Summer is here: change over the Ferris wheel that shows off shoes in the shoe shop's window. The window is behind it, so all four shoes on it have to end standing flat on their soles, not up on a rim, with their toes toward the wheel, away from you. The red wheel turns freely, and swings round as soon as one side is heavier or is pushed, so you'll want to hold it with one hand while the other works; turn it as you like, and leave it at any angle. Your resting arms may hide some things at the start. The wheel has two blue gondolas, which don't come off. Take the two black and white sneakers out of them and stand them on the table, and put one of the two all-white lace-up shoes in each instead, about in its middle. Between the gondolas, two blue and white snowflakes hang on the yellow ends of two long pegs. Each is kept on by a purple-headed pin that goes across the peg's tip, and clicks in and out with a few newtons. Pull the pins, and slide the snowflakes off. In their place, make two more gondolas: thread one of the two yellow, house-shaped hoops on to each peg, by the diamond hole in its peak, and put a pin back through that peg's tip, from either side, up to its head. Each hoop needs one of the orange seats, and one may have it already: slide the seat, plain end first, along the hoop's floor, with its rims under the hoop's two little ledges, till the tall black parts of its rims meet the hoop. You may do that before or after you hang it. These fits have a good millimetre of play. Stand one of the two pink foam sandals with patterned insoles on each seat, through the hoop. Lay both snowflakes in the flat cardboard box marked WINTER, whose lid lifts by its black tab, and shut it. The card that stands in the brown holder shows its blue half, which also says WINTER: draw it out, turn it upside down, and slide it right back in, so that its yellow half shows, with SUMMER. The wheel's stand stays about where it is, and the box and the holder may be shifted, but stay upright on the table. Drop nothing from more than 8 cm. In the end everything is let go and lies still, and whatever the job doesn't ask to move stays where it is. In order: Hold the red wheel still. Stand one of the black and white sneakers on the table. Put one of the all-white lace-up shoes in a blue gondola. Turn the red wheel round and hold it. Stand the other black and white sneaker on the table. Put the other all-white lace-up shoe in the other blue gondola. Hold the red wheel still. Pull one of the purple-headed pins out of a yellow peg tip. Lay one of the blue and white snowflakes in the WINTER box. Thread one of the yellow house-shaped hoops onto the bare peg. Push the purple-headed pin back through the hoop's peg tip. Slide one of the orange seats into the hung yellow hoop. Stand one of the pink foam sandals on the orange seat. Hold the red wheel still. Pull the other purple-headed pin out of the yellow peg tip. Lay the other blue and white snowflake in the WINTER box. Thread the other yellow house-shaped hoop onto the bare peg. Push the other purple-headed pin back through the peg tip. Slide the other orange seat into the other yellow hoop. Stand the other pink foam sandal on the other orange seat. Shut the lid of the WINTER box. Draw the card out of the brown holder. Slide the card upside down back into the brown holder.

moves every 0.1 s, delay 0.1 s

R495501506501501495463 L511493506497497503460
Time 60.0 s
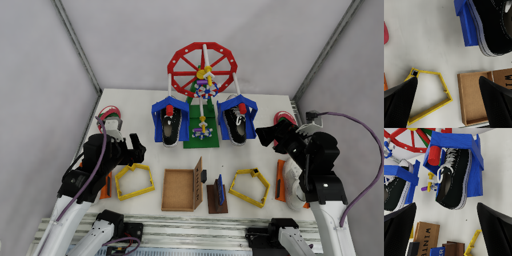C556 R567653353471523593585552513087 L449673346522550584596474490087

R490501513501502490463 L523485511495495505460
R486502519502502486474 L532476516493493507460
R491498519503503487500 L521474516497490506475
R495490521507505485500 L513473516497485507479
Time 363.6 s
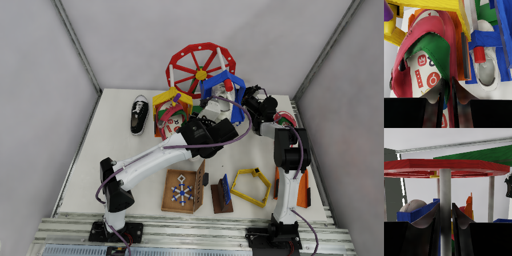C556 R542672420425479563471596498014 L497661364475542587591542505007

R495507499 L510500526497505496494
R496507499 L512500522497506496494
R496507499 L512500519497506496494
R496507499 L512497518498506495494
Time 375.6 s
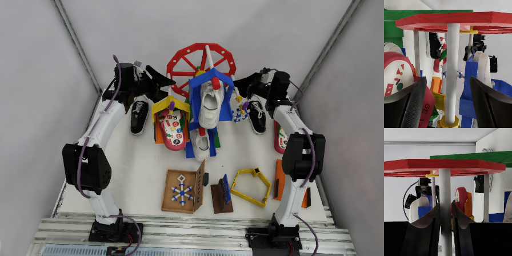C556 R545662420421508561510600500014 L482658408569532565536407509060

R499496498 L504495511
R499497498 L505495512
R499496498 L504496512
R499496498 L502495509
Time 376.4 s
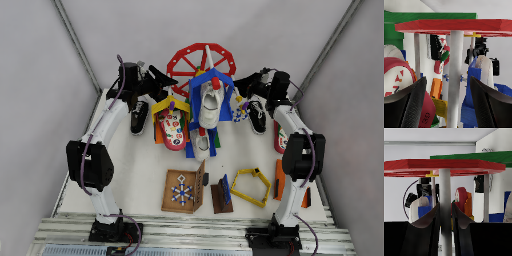C556 R545662420421508561510600500014 L484659410568533566536407509060

R499496498 L499493505
R499496498 L499493504
R499496498 L499496503
R499497498 L500499502
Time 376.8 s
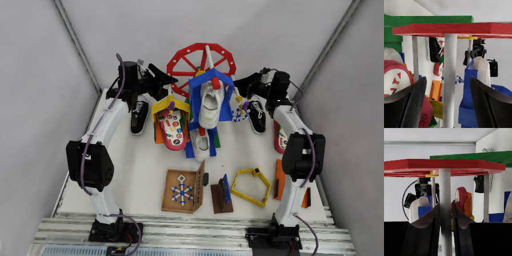C556 R545662420421508561510600500014 L484657411567531567536407507060

R499496498
R499496498
R499496498 L500500500500501500460
R499496498 L500499500500501500460
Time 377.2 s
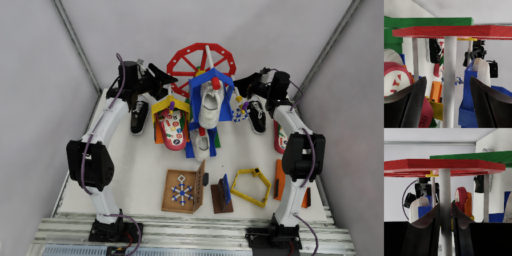C556 R545662420421508561510600500014 L484657412567531567536407508049

R499496498 L500499499500501500460
R499496498 L500500499500501500479
R499496498 L500501498499501501483
R499496498 L500501498500501500487
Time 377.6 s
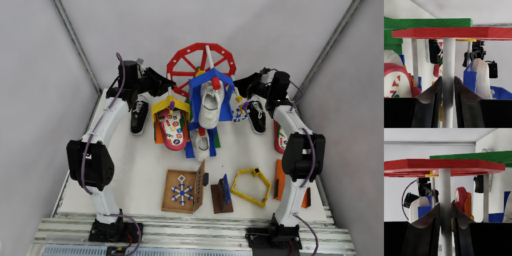C556 R545662420421508561510599500014 L483657412567531567536407507014

R499496498 L500501498500501500487
R499496498 L500501498499501500487
R499496498
R499496498
R499496498
R499496498
R499496498
R499496498
R499496498
R499496498
R499496498
R499496498 L501501498
R499496498 L501501498
R499496498 L501501498
R500497498499501499521
R500498499500500500521
R502499498500500500520
R502493498504500501500
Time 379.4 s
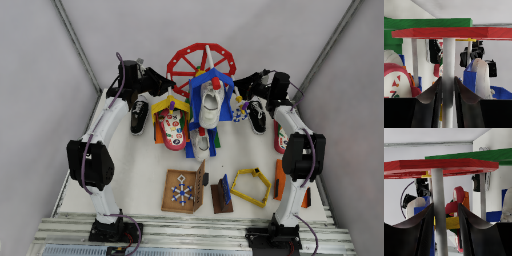C556 R546665420422511561511599496034 L483657412567531567536407507014

R512489490505500501500
R524488483505500501500
R536486480503500500500
R544483482503501499500 L501501499
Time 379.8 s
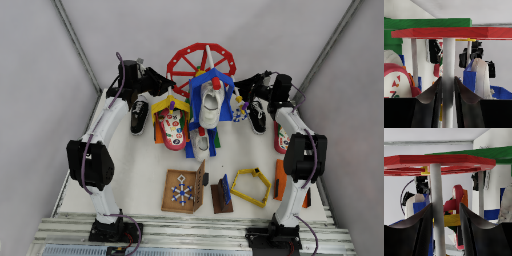C556 R550665417421509561510600497036 L484656412567531567536407507014

R537477482506502493500 L500502499
R521467476511501488500 L500502499
R503451468517500481500 L500506499500500496490
R492438462521499477500 L501510499501500491490
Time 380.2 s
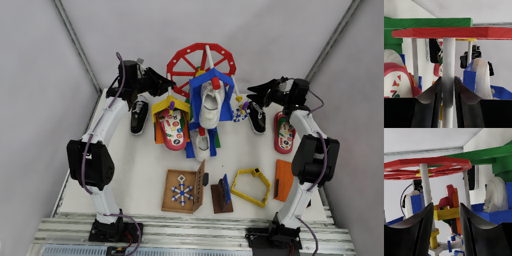C556 R565668414426518564517598492036 L483657412567531567536407507014

R494436462523501474500 L501517499502500484490
R497439466522503473500 L502520499503498480490
R499444469522504472500 L503517500503498477490
R501447471521505472500 L503511500504497475490
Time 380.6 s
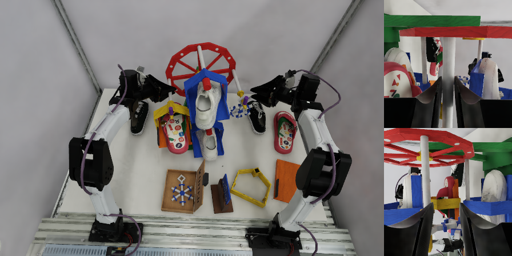C556 R565657403431526568539592504036 L484666412572521566523403506014

R501448470521505471500 L504508499504498473490
R500446470521505471500 L507508499504499471490
R499444469521505471500 L504502499503499478490
R499444468522505471500 L501495499502499484490
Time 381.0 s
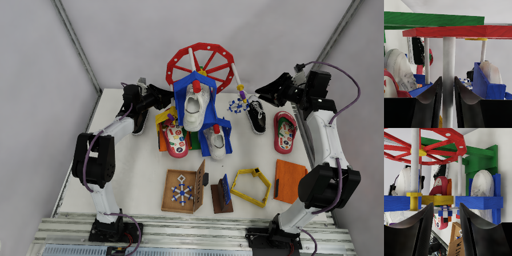C556 R568649395442535573561578511036 L486673412574505567503400504014

R499446468522505471500 L498490499501499490490
R500447469522505472500 L498489499501499492490
R498449472522505472500 L498488499501499492490
R497452474523505473500 L498488499501499492490
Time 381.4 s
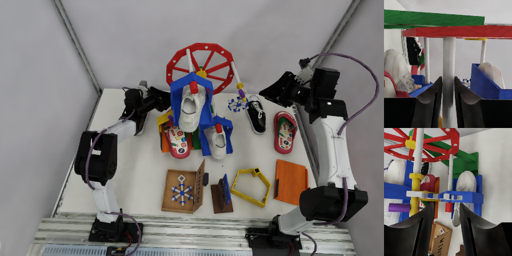C556 R569642386454540579580558517036 L487673412574503567501400504014

R495456475524506473500 L498488499501499493490
R494458477525506474500 L498488499501499494490
R492465479525507475500 L498488499501499494490
R491471483525507475500 L498488499501499495490
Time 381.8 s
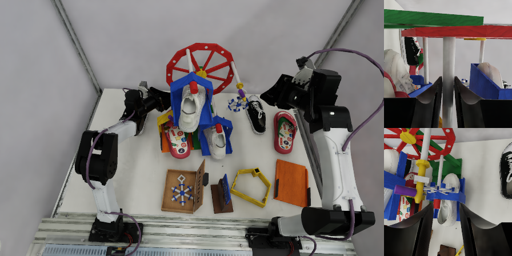C556 R566637378465540585592534522036 L487673412574502567499400504014

R489475489527507476500 L498488499501499495490
R488473493529507477500 L498488499501499495490
R486472495532508479500 L498488499501499495490
R485469497534508480500 L498488499501499495490
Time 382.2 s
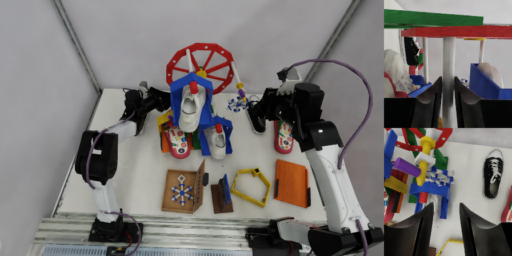C556 R560643372475539589597506525036 L487673412574501567499400504014

R485467498534508483500 L498488499501499495490
R489462500533508487500 L498488499501499495490
R492459501531508491500 L498488499501499495490
R497455501527507497500 L498488499501499495490
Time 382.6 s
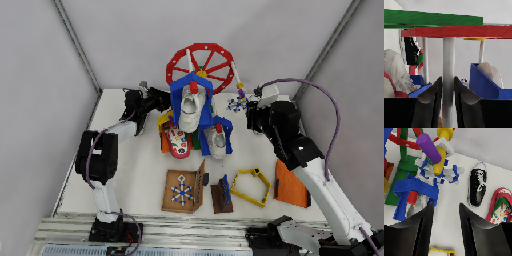C556 R555648371482529594595479524036 L487673412574501567499400504014

R496455499524506500500 L498488499501499495490
R496455498523505502500 L498488499501499495490
R493460495522504502500 L498488499501499495490
R492463494520503502500 L498488499501499495490
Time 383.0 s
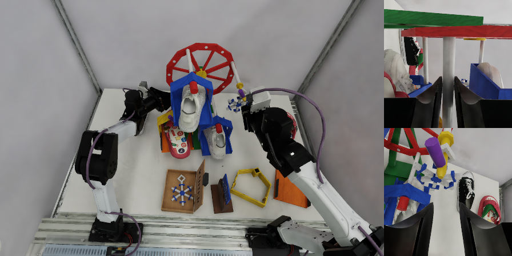C556 R553648371487521597593469519036 L487673412574501567499400504014

R492463494520503502500 L498488499501499495490
R492462494520503503500 L498488499501499495490
R494462494518503505500 L498488499501499495490
R497461495516502507500 L498488499501499495490
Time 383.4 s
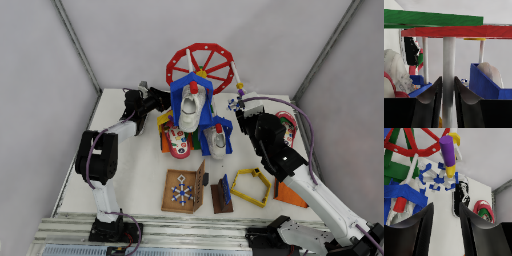C556 R551649371488516598590460517036 L487673412574501567499400504014

R499459495515502509500 L498488499501499495490
R499461495514502510500 L498488499501499495490
R498463494513501510500 L498488499501499495490
R497465494512501510500 L498488499501499495490
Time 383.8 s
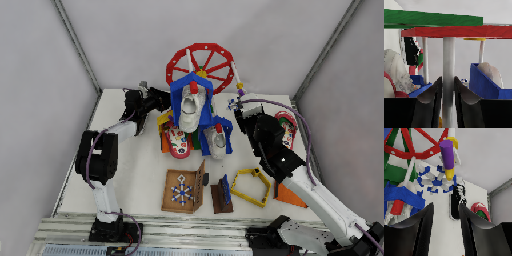C556 R551647371490512599590459515036 L487673412574501567499400504014

R497468495511500509500 L498488499501499495490
R498475497508500508500 L498488499501499495490
R499484500505500505500 L498488499501499495490
R498491501503500503500 L498488499501499495490
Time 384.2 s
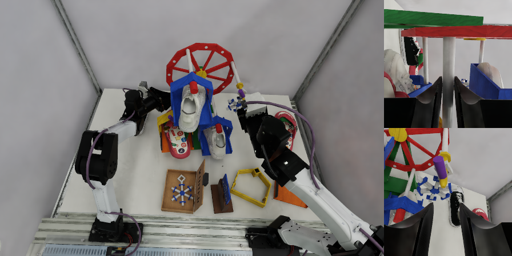C556 R551640370490504599592463511036 L487673412574501567499400504014

R498495501 L498488499501499495490
R498497501 L498488499501499495490
R498499501 L498488499501499495490
L498488499501499495490
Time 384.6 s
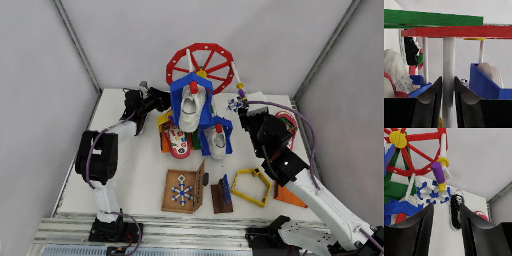C556 R551639370490501599593465510036 L487673412574501567499400504014

L498488499501499495490
R495499507499500498500 L498488499501499495490
R491498514500499495500 L498488499501499495490
R488497519500499493500 L498488499501499495490
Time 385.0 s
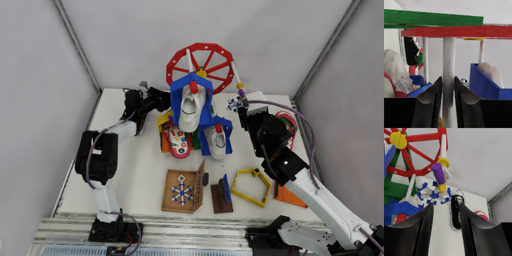C556 R550638371490502599593465510036 L487673412574501567499400504014

R488498521500499492500 L498488499501499495490
R492497520501499493500 L498488499501499495490
R495495519501499495500 L498488499501499495490
R499495516502499496500 L498488499501499495490
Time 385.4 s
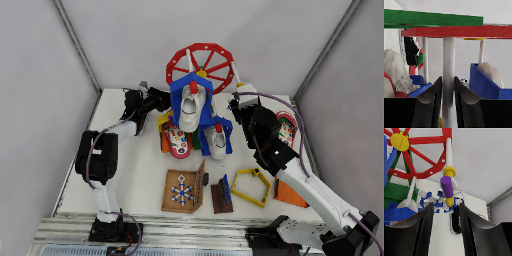C556 R546639377489504599591461511036 L487673412574501567499400504014

R501494511502499496500 L498488499501499495490
R503495510502500497500 L498488499501499495490
R503495510501500497500 L498488499501499495490
R502496512 L498488499501499495490
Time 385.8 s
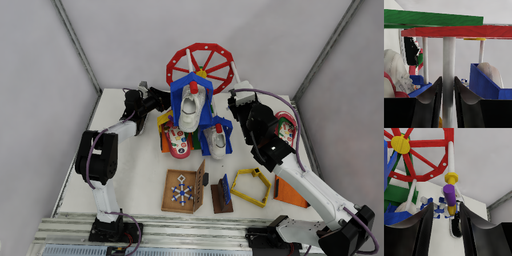C556 R545639380489503599591460511036 L487673412574501567499400504014

R502498513 L498488499501499495490
R502499512 L498488499501499495490
R503498509 L498488499501499495490
R503497506 L498488499501499495490
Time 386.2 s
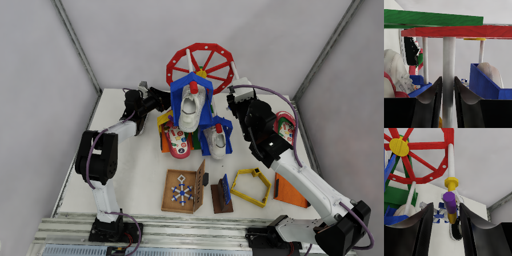C556 R545639383489504599591459511036 L487673412574501567499400504014

R504496504 L498488499501499495490
R504496503 L498488499501499495490
R504496503 L498488499501499495490
R504497503 L498488499501499495490
R503497503 L498488499501499495490
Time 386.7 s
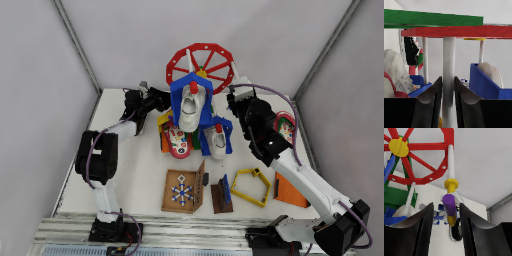C556 R545638383489503599590459511036 L487673412574501567499400504014

R502499502 L498488499501499495490
L498488499501499495490
L498488499501499495490
L498488499501499495490
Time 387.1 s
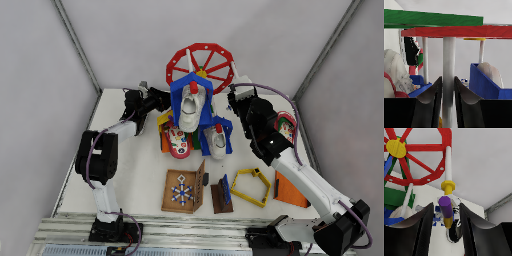C556 R546638384489503599590457511036 L487673412574501567499400504014

R500501500500500500464 L498488499501499495490
R500501500500500500464 L498488499501499495490
R500501500500500500478 L498488499501499495490
R499502500500500501486 L498488499501499495490
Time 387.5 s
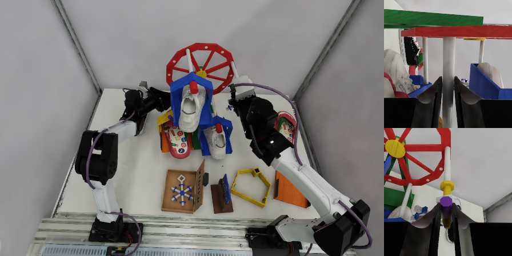C556 R546638384489503599590457511014 L487673412574501567499400504014

R499502500500499501486 L498488499501499495490
R499502500500499501486 L498488499501499495490
R499502500 L498488499501499495490
R499502500 L498488499501499495490
L498488499501499495490
R499502500 L498488499501499495490
L498488499501499495490
L498488499501499495490
L498488499501499495490
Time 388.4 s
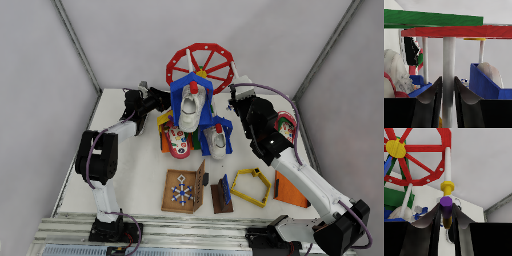C556 R546638384489502599590457511014 L487673412574501567499400504014

L498488499501499495490
L498488499501499495490
L498488499501499495490
L498488499501499495490
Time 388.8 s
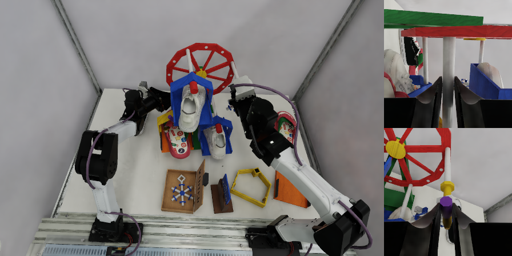C556 R546638384489502599590458511014 L487673412574501567499400504014

L498488499501499495490
L498488499501499495490
L498488499501499495490
L498488499501499495490
L498488499501499495490
L498488499501499495490
L498488499501499495490
L498488499501499495490
L498488499501499495490
L498488499501499495490
R497496499 L498488499501499495490
R495491499 L498488499501499495490
R493485499 L498488499501499495490
R491480499 L498488499501499495490
R487470499 L498488499501499495490
R484461498 L498488499501499495490
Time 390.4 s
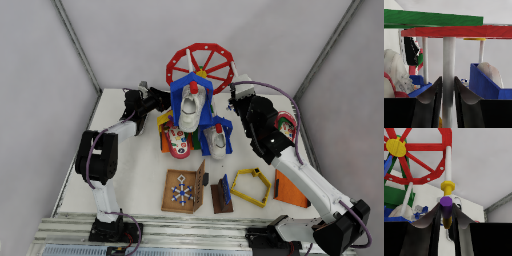C556 R546638384490506599589456512014 L487673412574501567498400504014

R484461497504500502490 L498488499501499495490
R485461496507498504490 L498488499501499495490
R486462496509497506490 L498488499501499495490
R486462496510497506490 L498488499501499495490
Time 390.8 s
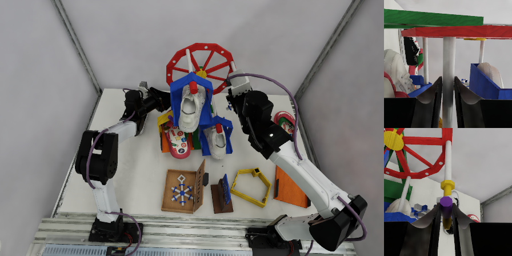C556 R545637385493512599588453512014 L487673412574501567498400504014

R486462496510497506490 L498488499501499496490
R486462496510497506490 L498488499501499496490
R487463496510496506490 L498487499501499496490
R489464497510496507490 L498486499501499496490
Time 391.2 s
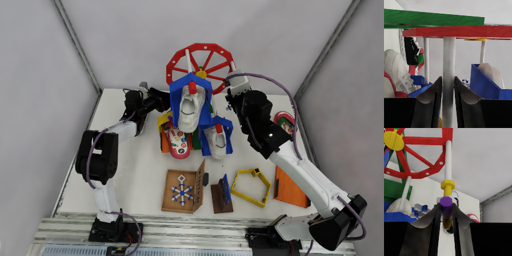C556 R545637384493512599587453512014 L487674412574501567498400504014

R489464498510496507490 L498486499501499496490
R490465498510497507490 L498485498501499496490
R491466499510497507490 L498484498502499495490
R491466499510497507490 L498484498502499495490
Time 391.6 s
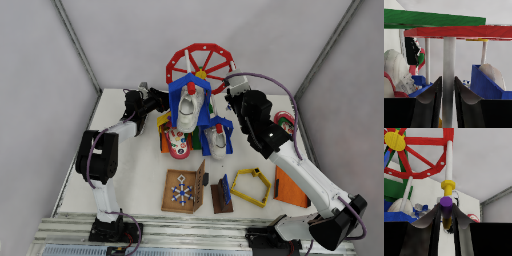C556 R544636384493512599587453512014 L487674412574502567498400504014

R491466499510497507490 L498484498502499495490
R492466499510497507490 L498484498502499495490
R492466500510497507490 L498484499502499495490
R492466500510497507490 L498483498502499495490
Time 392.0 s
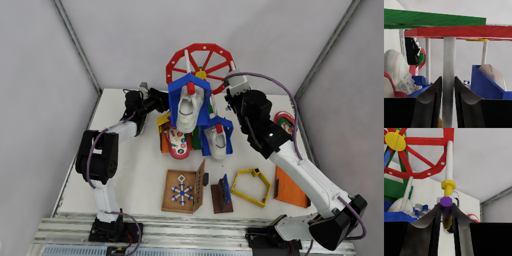C556 R544636384492513599587453513014 L487674412574502567498400505014

R491465499512497508490 L498483498502499495490
R491464498514497508490 L498483498502499495490
R490463498516496509490 L498483498502499495490
R489462497517496509490 L498483498502499495490
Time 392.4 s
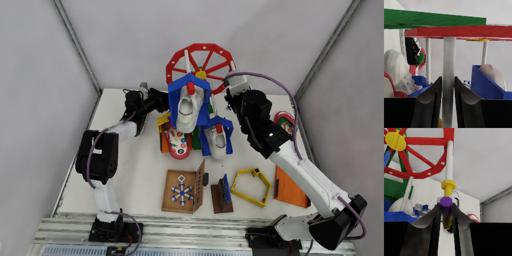C556 R543636384492512599587453513014 L487675412574502567498400505014

R489462497519495510490 L498483498502499495490
R492470497517495508490 L498483498502499495490
R502490499509500503490 L498483498502499495490
R509502500503503499490 L498483498502499495490
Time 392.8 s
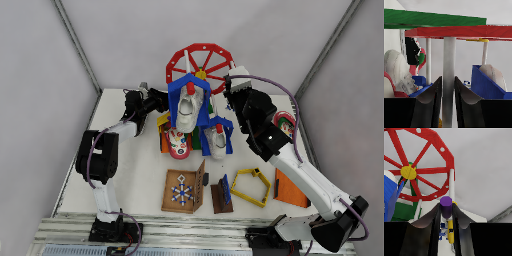C556 R537624383484493598592462512014 L487675412574502567498400505014

R511506500500504497490 L498483498502499495490
R511510500498504496490 L498483498502499495490
R512512500497505495490 L498483498502499495490
R512513500497505495490 L498483498502499495490
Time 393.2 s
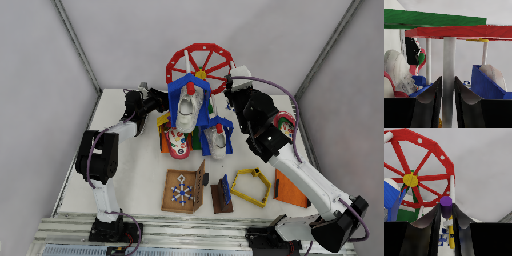C556 R537623383483490598592463512014 L487674412574502567498400505014

R512512500497505495490 L498483499502499496490
R511509500498504496490 L498484498502499496490
R509505501498504497490 L498483498502499496490
R507504501499503498490 L498483498502499496490
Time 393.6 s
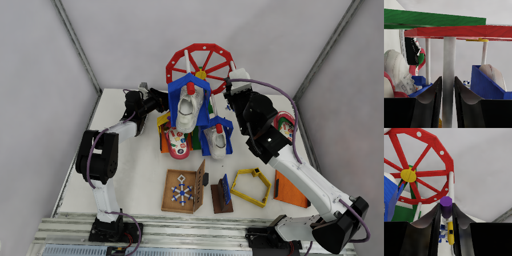C556 R538625382485492598591460511014 L487674412574501567498400504014

R504504501 L498484499502499496490
R502503501 L498484499502499496490
R501502501 L498484499502499496490
L498484499502499496490
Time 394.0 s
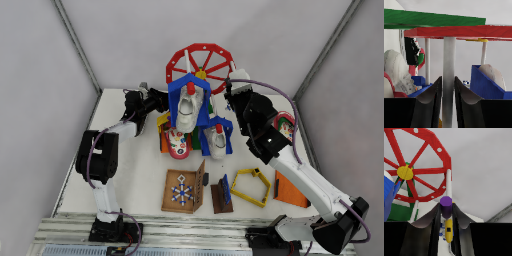C556 R539626382486493599591459510014 L487674412574501567498400505014

L498484498502499496490
L499484498502499496490
L498485499502499496490
L498485499502499496490
L498485499502499497490
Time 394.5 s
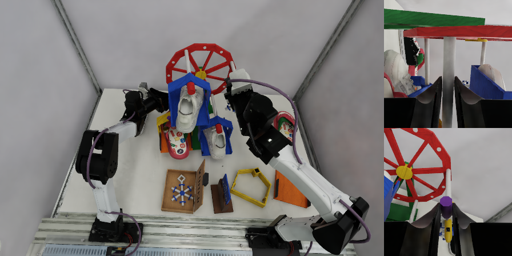C556 R539626383486493599591459509014 L486674412574501567497400504014

R509503489495503504490 L499485499502499497490
R519507478491507507490 L499485499502499497490
R521507475490508508490 L499485499502499497490
R526506470489511511490 L499485499502499497490
R525510467487511512490 L499486499502499497490
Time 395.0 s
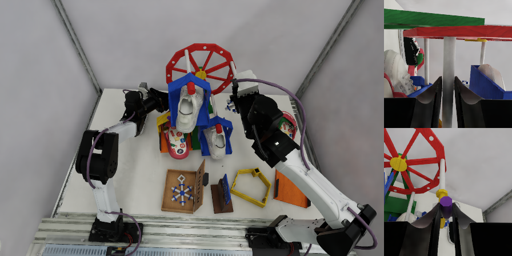C556 R547626377494499600593464505014 L486674412574501567497400505014

R518513473487510511490 L499487499502499497490
R521511470487511512490 L498487499502499498490
R524507468487512513490 L498488500
R521505470489510512490 L498489500
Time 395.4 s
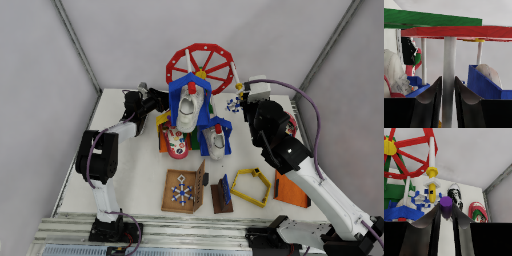C556 R553631368504512599596472499014 L486673412574500568495400505015

R524504467489511513490 L499490500
R525507465487512513490 L499491500
R521508470488511511490 L500493500
R523511469487512512490 L501495500
